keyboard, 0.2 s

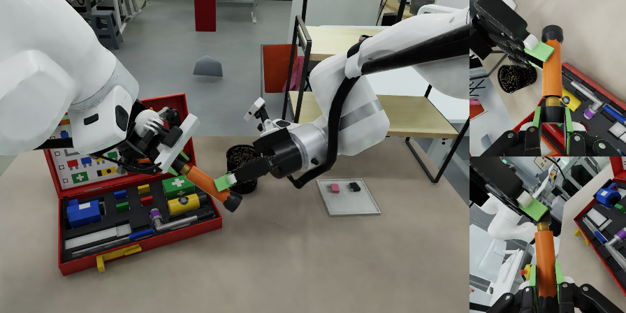R -17 414 444, -88 14 -46, -24 71 66, 26. L -97 369 456, 41 86 31, -51 49 -70, 26. Camera 582, 2 61 79, 100 -3 0

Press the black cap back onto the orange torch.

R> x26 L> s1 x26
